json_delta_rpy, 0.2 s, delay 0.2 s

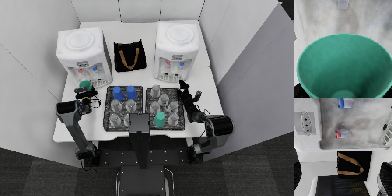R 377 -235 222, 97 23 -12, -12 -2 -99, 95. L 447 391 105, 91 20 -37, 23 -97 4, 71. Camera -162 -4 1091, 47 -2 -88, -3 -100 1

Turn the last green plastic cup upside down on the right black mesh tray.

{"right": {"position": {"x": -7.4, "y": 18.7, "z": 2.0}, "rotation": {"roll": 0.1, "pitch": -0.6, "yaw": 3.3}, "grip": 0.94}, "left": {"position": {"x": -21.2, "y": -44.3, "z": 29.1}, "rotation": {"roll": -11.5, "pitch": -4.1, "yaw": -3.9}, "grip": 0.30}}
